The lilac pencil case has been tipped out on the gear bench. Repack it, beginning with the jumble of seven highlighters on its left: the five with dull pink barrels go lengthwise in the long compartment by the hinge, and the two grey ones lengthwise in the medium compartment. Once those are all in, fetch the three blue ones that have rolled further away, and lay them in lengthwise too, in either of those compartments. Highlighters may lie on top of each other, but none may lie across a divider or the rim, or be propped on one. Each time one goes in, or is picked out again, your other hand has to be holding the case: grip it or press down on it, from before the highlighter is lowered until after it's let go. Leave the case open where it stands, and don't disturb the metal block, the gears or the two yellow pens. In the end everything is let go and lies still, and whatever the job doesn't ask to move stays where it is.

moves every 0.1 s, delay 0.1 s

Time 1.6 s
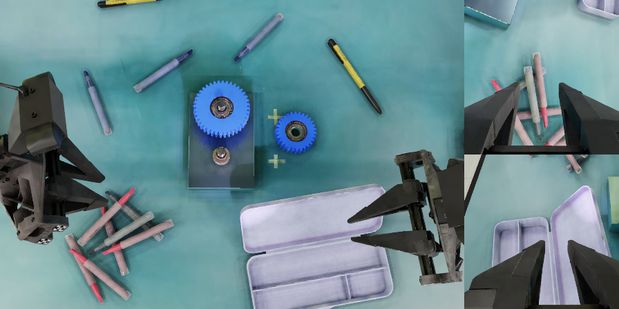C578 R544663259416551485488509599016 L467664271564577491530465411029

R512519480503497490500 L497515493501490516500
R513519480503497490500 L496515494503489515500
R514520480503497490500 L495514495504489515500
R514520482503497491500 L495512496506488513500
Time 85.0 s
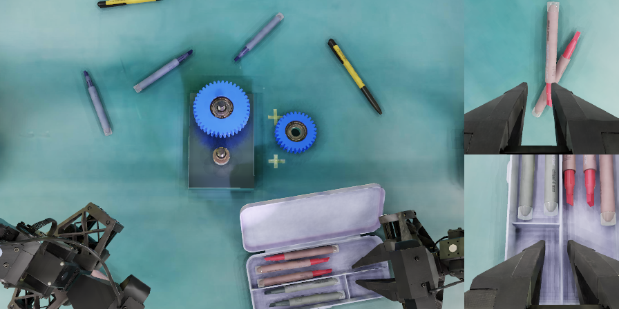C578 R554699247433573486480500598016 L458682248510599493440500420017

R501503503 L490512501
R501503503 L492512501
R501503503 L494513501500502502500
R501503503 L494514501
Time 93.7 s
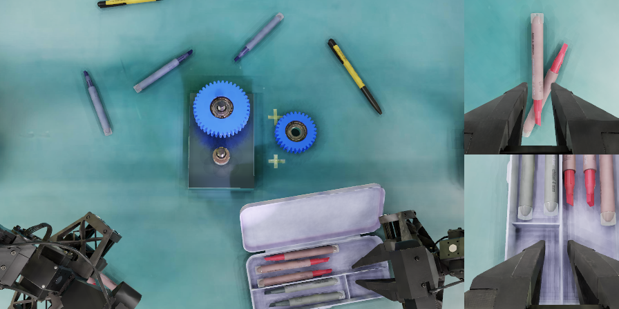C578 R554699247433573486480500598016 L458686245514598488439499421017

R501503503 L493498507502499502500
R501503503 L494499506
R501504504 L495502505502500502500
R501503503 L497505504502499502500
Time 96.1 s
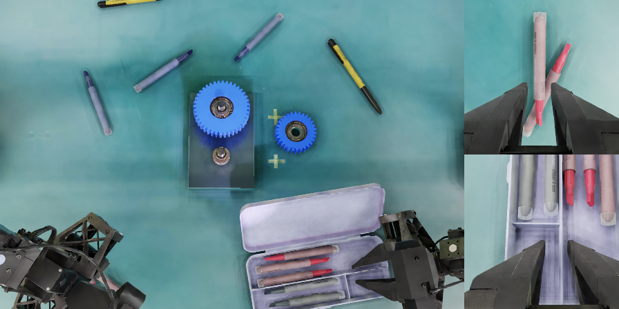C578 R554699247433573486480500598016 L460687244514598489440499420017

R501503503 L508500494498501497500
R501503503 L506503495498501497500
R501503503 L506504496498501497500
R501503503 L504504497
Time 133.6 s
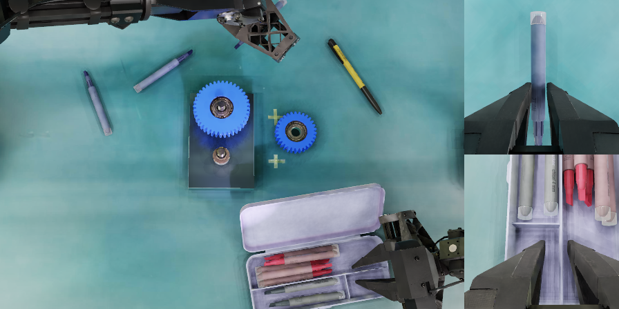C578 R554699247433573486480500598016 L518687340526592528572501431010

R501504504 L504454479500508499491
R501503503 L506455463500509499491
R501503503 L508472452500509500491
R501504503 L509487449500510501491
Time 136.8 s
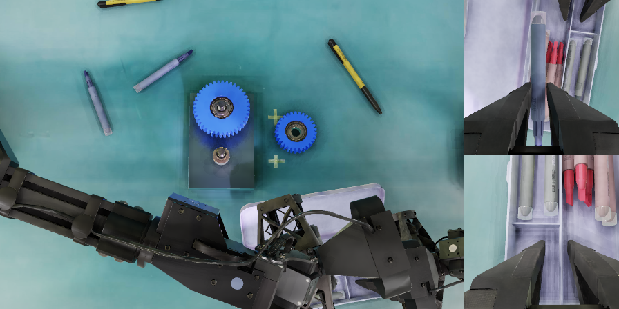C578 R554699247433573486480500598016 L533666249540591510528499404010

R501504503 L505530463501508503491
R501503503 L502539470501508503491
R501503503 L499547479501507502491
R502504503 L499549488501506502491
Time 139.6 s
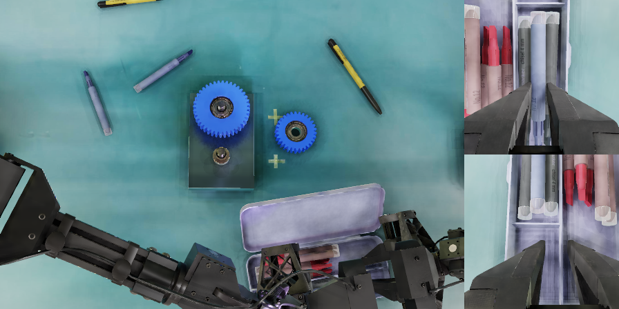C578 R554699247433573486480500598016 L534696238539592507517500401010

R501503503
R501503503
R501504503
R501503503 L500499500500500500514
R501503503 L500500500500500500507
R501503503
R501504503
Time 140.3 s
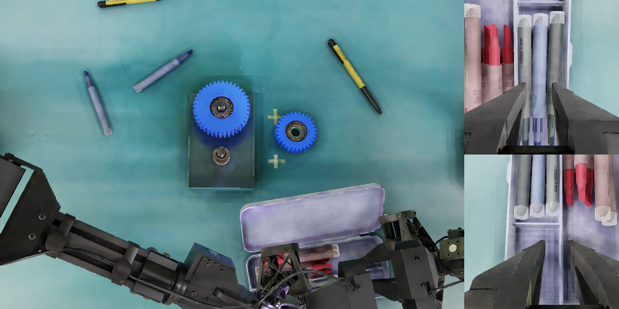C578 R554699247433573486480500598016 L534696239539592507517500401017

R501504503
R501503503
R501503503
R501503503 L500483500
R501504504 L500467500
R501503503 L500446503500499499500
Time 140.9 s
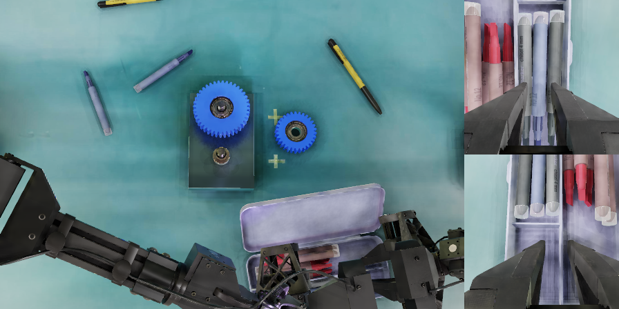C578 R554699247433573486480500598016 L533695239536593508517502401017

R501503503 L501429503499497497500
R501503503 L494429517499495496500
R501503503 L486439529498493496500
R501503503 L480459538499492497500
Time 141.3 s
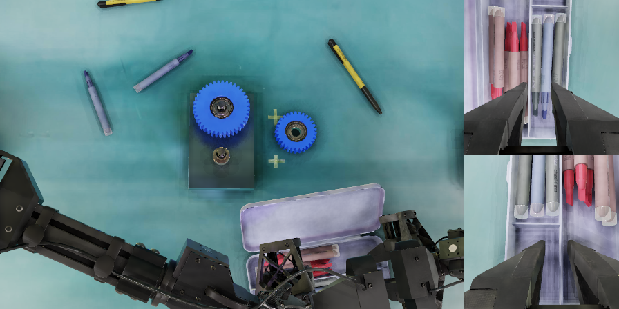C578 R554699247433573486480500598016 L530677241537592509519501402017

R501503503 L481477545499490498500
R501503503 L485487538499492498500
R501503503 L484491537500493498500
R501503503 L481491537500493499500
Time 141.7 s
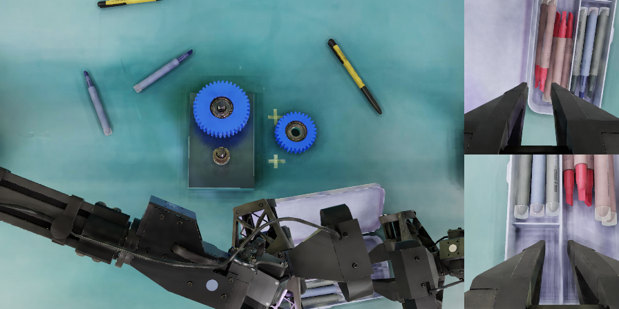C578 R554699247433573486480500598016 L524673254537592512527501404017

R501504503 L481491537500493499500
R501503503 L481492540500493498500
R501503503 L480494541500493498500
R501504504 L480494541499493498500
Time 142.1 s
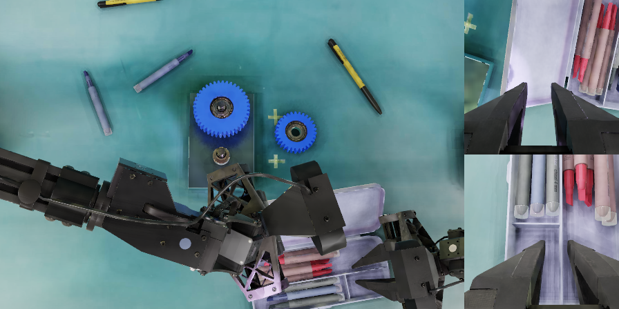C578 R554699247433573486480500598016 L517672265536592514533501406017

R501503503 L480493541499493499500
R501503503 L478496542500494499500
R501503503 L478496540500494499500
R501504503 L478497541500495499500
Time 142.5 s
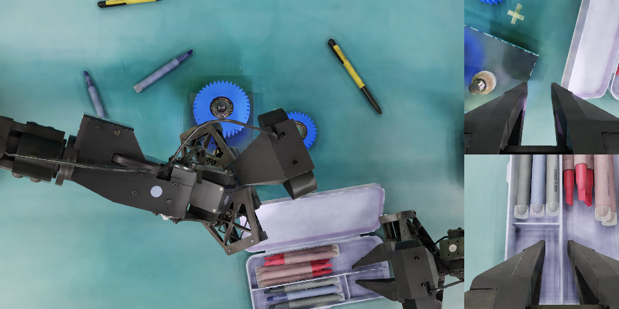C578 R554699247433573486480500598016 L510671278536592516540500408017

R501503503 L478497541500495499500
R502504503 L478498541500495500500
R501503503 L478499540500495500500
R501503503 L477500540500495500500
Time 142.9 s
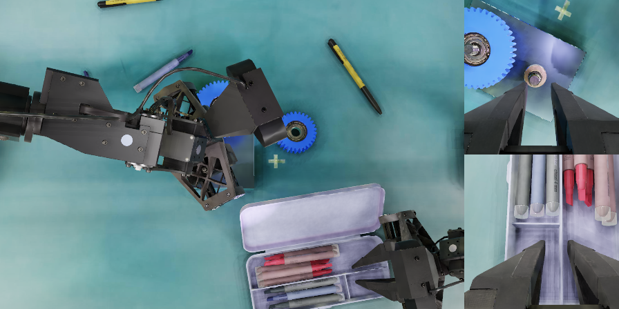C578 R554699247433573486480500598016 L502670291535592518544500410017

R501503503 L477500538500495500500
R501503503 L477501539500494500500
R501503503 L476502540500494500500
R501503503 L476502539500495500500
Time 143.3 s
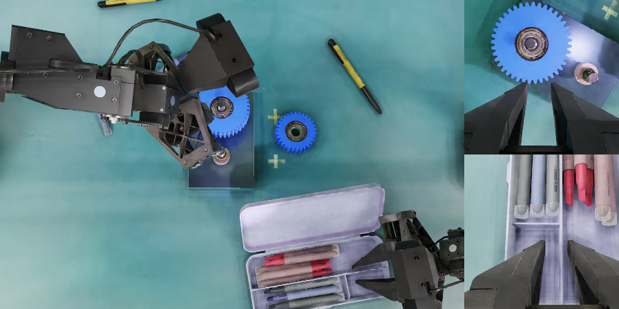C578 R554699247433573486480500598016 L495670303535592520548500412017

R501503503 L477503539499495500500
R501503503 L476505539499495501500
R501503503 L477506538499494501500
R501503503 L479516533500494500500
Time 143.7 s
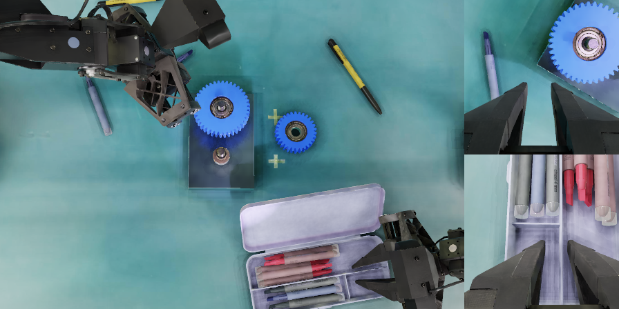C578 R554699247433573486480500598016 L488670316534592521552500415017

R501503503 L481526529500494500500
R501504504 L484530524500495501500
R501503503 L489532516499496501500
R501503503 L492532509499497502500
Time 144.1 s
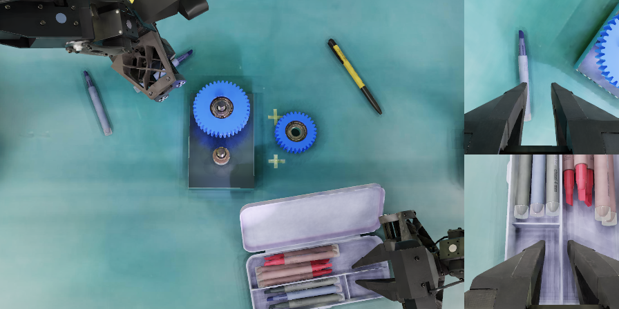C578 R554699247433573486480500598016 L483677324534591523557499418017

R501503503 L494530504499497502500
R501503503 L495526503500497502500
R501504503 L495522503500497502500
R501503503 L495520502
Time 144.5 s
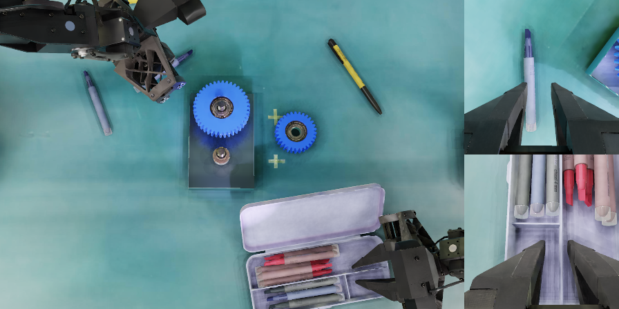C578 R554699247433573486480500598016 L483684325534591524558500419017

R501503503 L495518501
R501503503 L495517501
R501503503 L495517501
R501504503 L495518501499498502500
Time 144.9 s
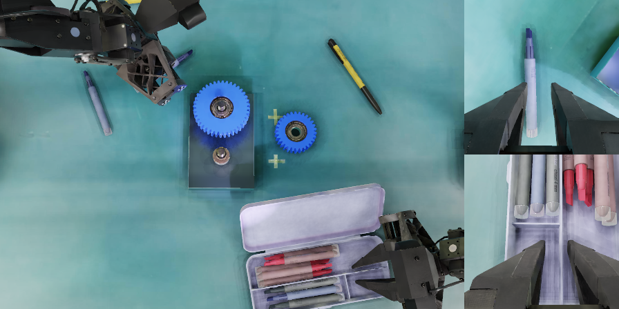C578 R554699247433573486480500598016 L483687325534591524558500419017

R501504503 L495515501499498502500
R501503503 L495512500
R501503503 L495509500
R501503503 L495509500
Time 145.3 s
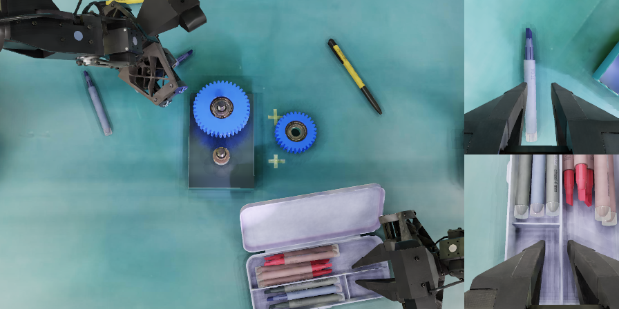C578 R554699247433573486480500598016 L483688325534591524559500419017

R501503503 L494509501499499503500
R501503503 L494509500499499503500
R501503503 L495507499
R501503503 L497504501
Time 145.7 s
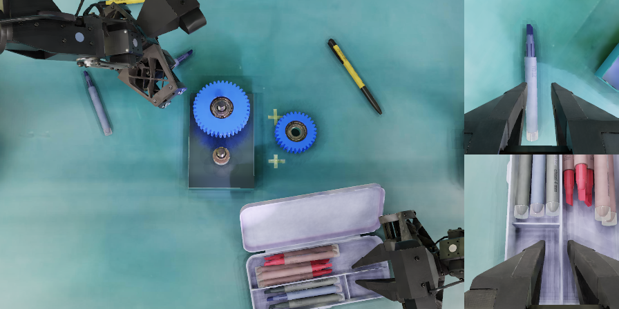C578 R554699247433573486480500598016 L482690325532592524559500419017

R501503503 L498503501
R501504503
R501503503
R502504503
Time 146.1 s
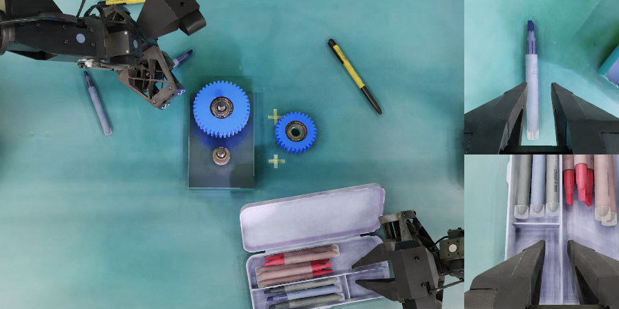C578 R554699247433573486480500598016 L481691325531592524559501420017

R501503503
R501503503
R501503503
R501503503 L500506502500500499505
R501503503 L500512504500499499505
R501503503 L499511504
R501503503 L499511502
R501503503 L499511501
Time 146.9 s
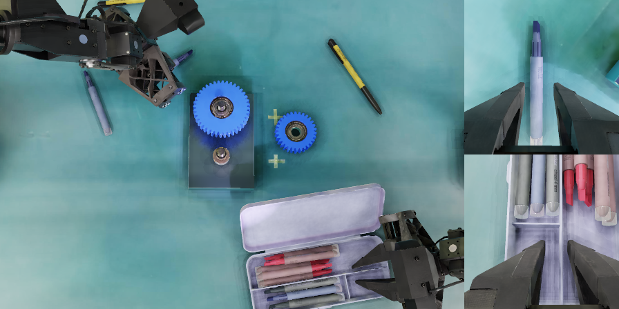C578 R554699247433573486480500598016 L481694326531592524560500420021

R501503503 L500511501
R501503503 L500508501
R501504503 L500508500
R501503503 L500507500
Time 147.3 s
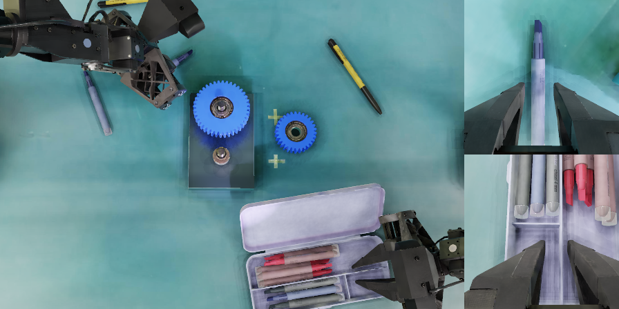C578 R554699247433573486480500598016 L481698326532592524560500420021

R501503503 L500509500
R501503503 L500506500
R501503503 L499504500
R501504503
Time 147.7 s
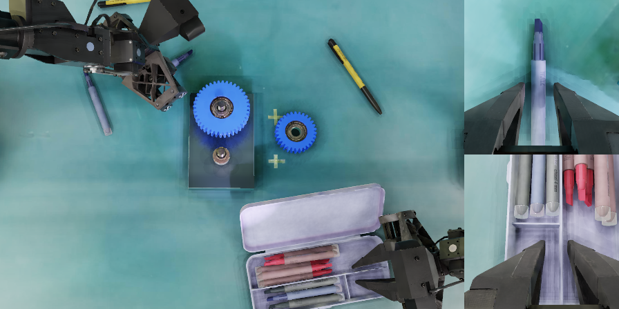C578 R554699247433573486480500598016 L481700326532592524560500420021

R501503503 L499502500
R501503503 L498502499
R501503503 L499502500
R501503503 L499502500
R501503503 L499502499
R501503503 L498502499
R501503503 L498502499
R501503503
R501503503 L499502499
R501503503 L499502499
R501503503
R501503503 L499501500499500501479
R501503503 L499502499499500501479
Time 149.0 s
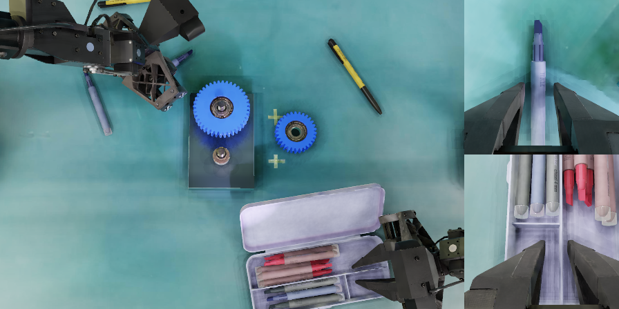C578 R554699247433573486480500598016 L481700327532592524561500420010

R501503503 L499502498500500501491
R501503503 L499501498500501501491
R501503503 L499501498500501501491
R501503503 L499489498
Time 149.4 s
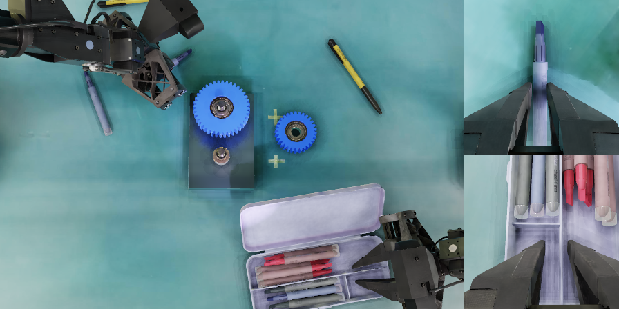C578 R554699247433573486480500598016 L481700327532592524561500421010

R501503503 L500476497
R501503503 L502464498
R501503503 L507456499
R501503503 L508466500501501497491
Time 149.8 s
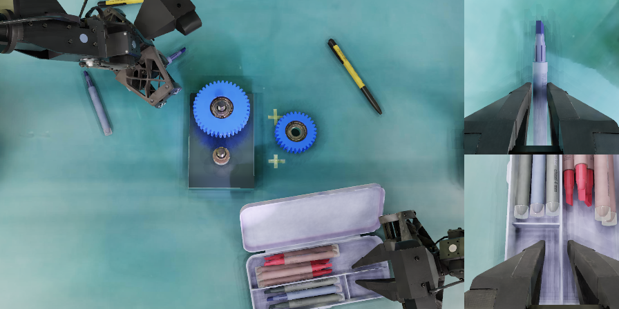C578 R554699247433573486480500598016 L479693326528593523561501421010

R501503503 L508478500501501496491
R501503503 L508486500501501496491
R501503503 L508488500501501497491
R501503503 L508489500501501497491
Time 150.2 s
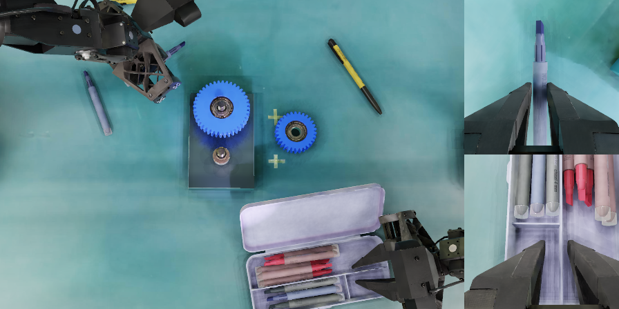C578 R554699247433573486480500598016 L479691326528593523562501421010

R501503503 L508489501501501497491
R501503503 L506491500501502498491
R501503503 L504494500
R501503503 L502497499
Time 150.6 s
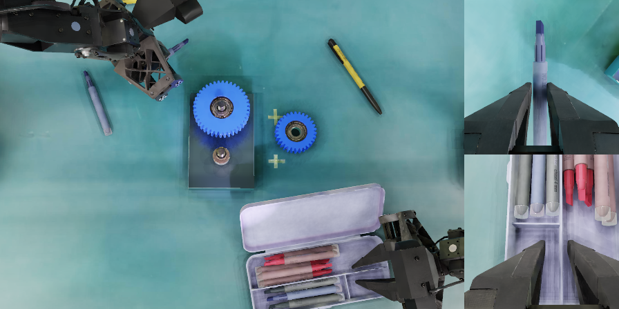C578 R554699247433573486480500598016 L480688327531592523561500420010

R501504503
R501503503
R501503503
R501503503
R501503503
R501503503 L501483499500501500491
R501503503 L502466498500503500491
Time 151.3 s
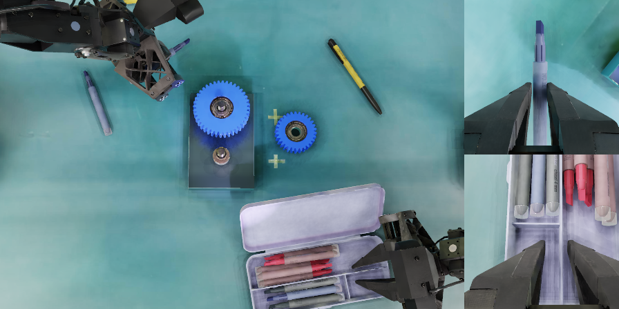C578 R554699247433573486480500598016 L481687326531592523560500420010

R501503503 L509455486500505499491
R501503503 L516454473500505499491
R501504503 L520469464500505499491
R501503503 L521484461500505500491
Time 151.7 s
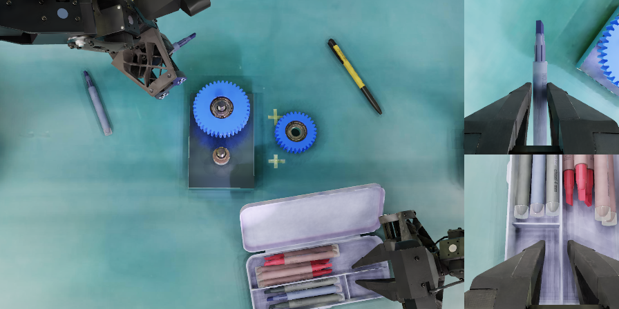C578 R554699247433573486480500598016 L485672319533592521555500417010

R501504503 L521493464500504500491
R501504503 L521498465500504501491
R501504503 L521503465500504501491
R501503503 L520504465500504502491
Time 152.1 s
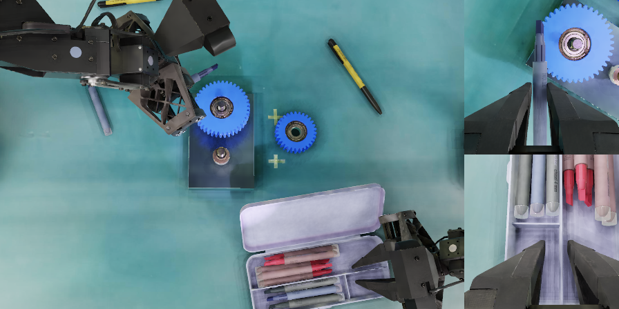C578 R554699247433573486480500598016 L493668306535592520550499414010

R501504504 L521503465501504501491
R501503503 L521504464501504501491
R501503503 L522504464501504501491
R501503503 L522504464500504501491
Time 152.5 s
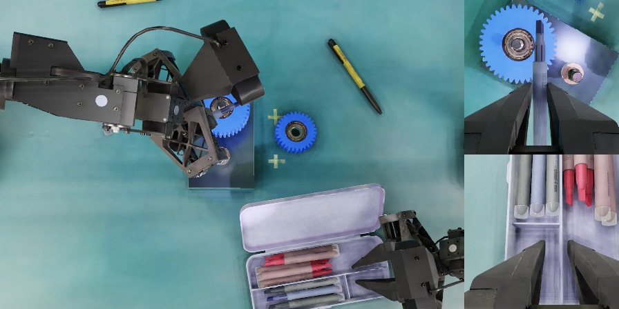C578 R554699247433573486480500598016 L500668294536591518546500411010

R501503503 L521504464500504501491
R501504503 L521504465501503501491
R501503503 L521503464501503501491
R501503503 L522502463501504501491
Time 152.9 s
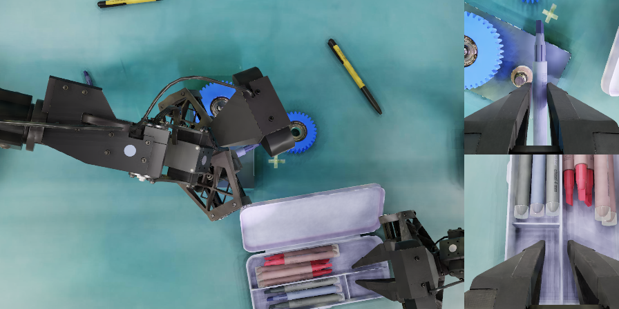C578 R554699247433573486480500598016 L508668281537592516542500409010

R501503503 L522503464501504501491
R501503503 L522502465500504500491
R501504503 L521503464500504500491
R501503503 L521502465500504501491
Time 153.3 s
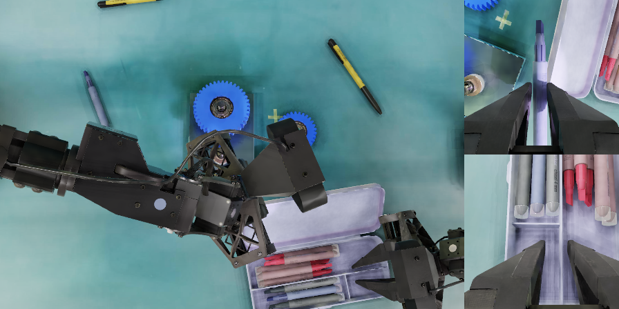C578 R554699247433573486480500598016 L516668268538592514536500407010

R501503503 L521501463501505501491
R501504504 L522501463501506500491
R501503503 L520501465501506500491
R501503503 L520502465500506500491
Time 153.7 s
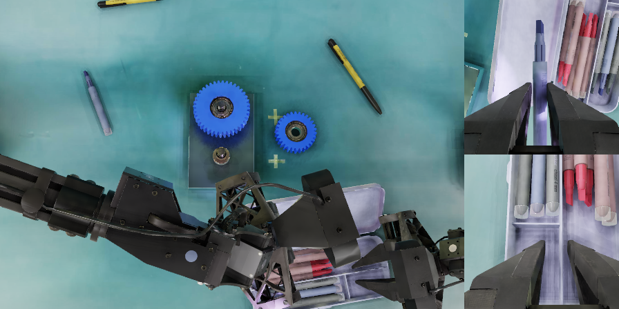C578 R554699247433573486480500598016 L523668255538592512530500405010

R501503503 L520501464500507500491
R501503503 L516501472500506500491
R501503504 L515509473501505500491
R501503503 L516516472500505500491
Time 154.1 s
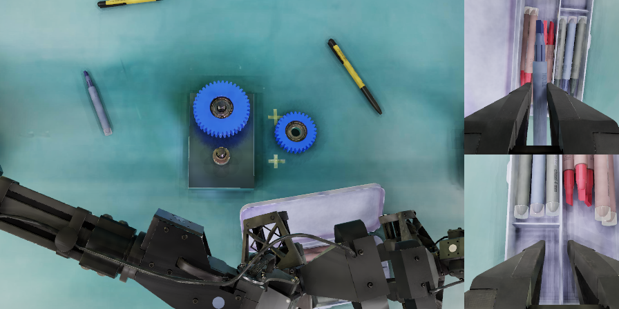C578 R554699247433573486480500598016 L530669245539592509523500403010

R501504503 L515519474500505500491
R501504503 L510526481500505500491
R501503503 L506533488500504499491
R501503503 L504535493500503499491
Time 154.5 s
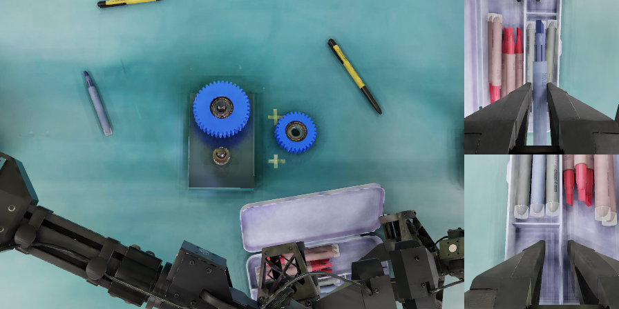C578 R554699247433573486480500598016 L534677237540592507517500402010

R501503503 L501527497
R501503503 L500524501
R501504503 L499523501
R501503503 L498524502
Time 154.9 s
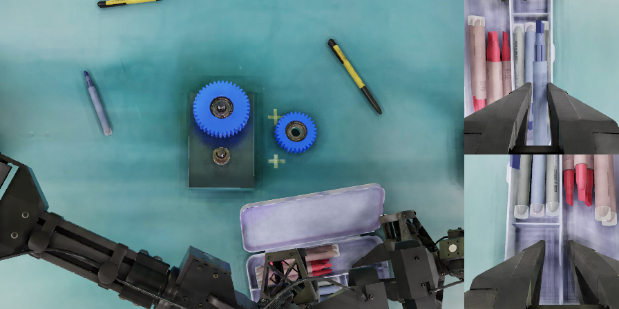C578 R554699247433573486480500598016 L535685236540591506515499401010

R502504503 L497521502
R501503503 L497518502
R501503503 L498512502
R502504503 L498511502
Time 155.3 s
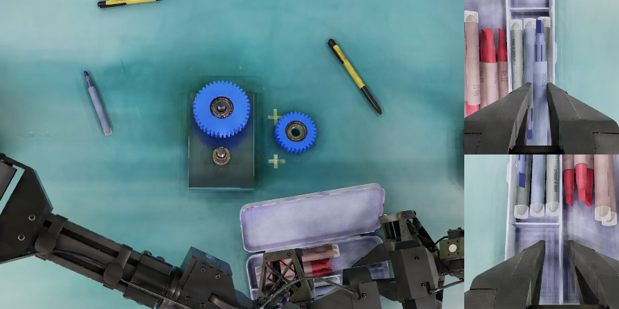C578 R554699247433573486480500598016 L534690236540591506515499401010

R501503503 L498510502
R501503503 L498513502
R501503503 L497513501
R501503503 L497512502
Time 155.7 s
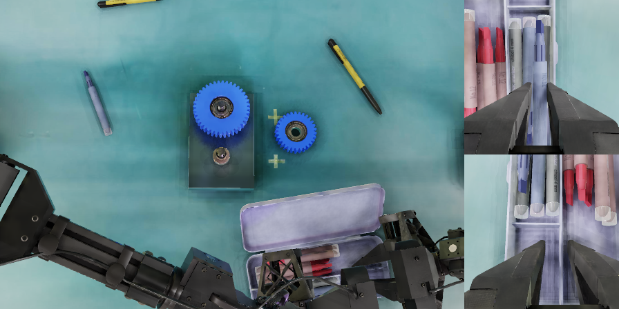C578 R554699247433573486480500598016 L534692236540591506515499401010

R501503503 L497509501
R501503503 L498506502
R501503503 L498505501
R501503503 L498505501
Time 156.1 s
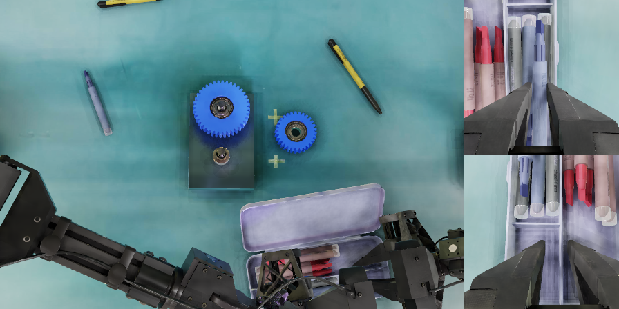C578 R554699247433573486480500598016 L534694236540591506515499401010

R501503503 L498504502
R501503503 L498503501
R501503503 L499502501
R501503503
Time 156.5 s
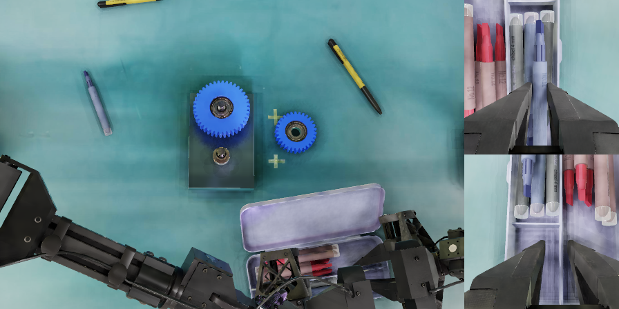C578 R554699247433573486480500598016 L534695237540591506516500401010

R501503503
R501503503
R501504503 L500499500500500500514
R501503503 L500500500500500500507
R501503503
R501503503
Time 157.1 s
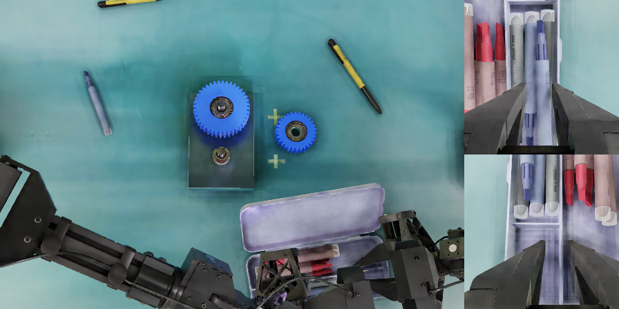C578 R554699247433573486480500598016 L534695237540591506516500401017

R501503503
R502504503
R501503503
R501503503 L500483500
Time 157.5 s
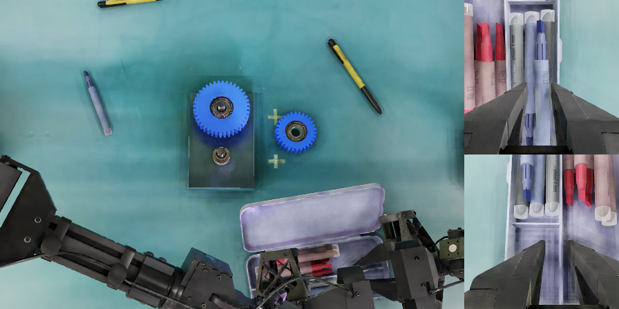C578 R554699247433573486480500598016 L534695237540591506516500401017

R501503503 L500466500
R501503503 L498445502500495499500
R501504503 L498427505499490497500
R501503503 L490432513499485496500
